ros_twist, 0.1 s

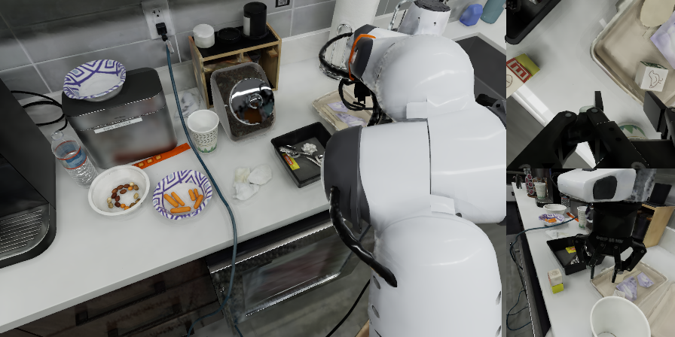R 395 -586 97, 1 -2 -100, 51 -86 2, 45. Camera 165 112 759, 43 -41 -80, -68 -73 0

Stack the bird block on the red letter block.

twist: {linear: {x: 0.034, y: -0.064, z: -0.104}, angular: {x: 0.02, y: 0.02, z: -0.19}}
gripper: {position: 0.046}
